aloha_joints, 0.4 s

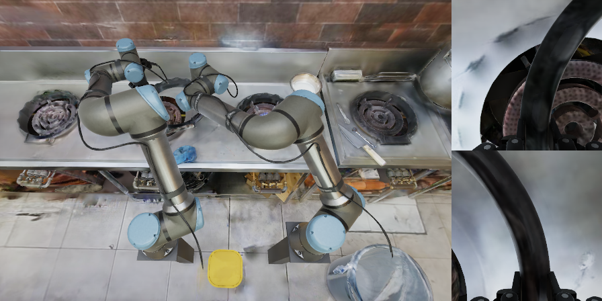R joints -44 -136 -61 -73 92 63, 636 157 88, 0 -1 -100, -30 -95 1, 26. L joints -67 -129 -73 -69 92 34, 719 472 92, -1 -1 -100, -20 -98 1, 24. Camera -144 24 1051, 48 1 -87, 1 -100 0
[-1.177, -2.248, -1.275, -1.210, 1.598, 0.592, 0.27, -0.774, -2.378, -1.069, -1.271, 1.597, 1.102, 0.30]

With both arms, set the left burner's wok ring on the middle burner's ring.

[-1.309, -2.192, -1.367, -1.173, 1.595, 0.462, 0.00, -0.867, -2.220, -1.333, -1.154, 1.598, 1.009, 0.01]
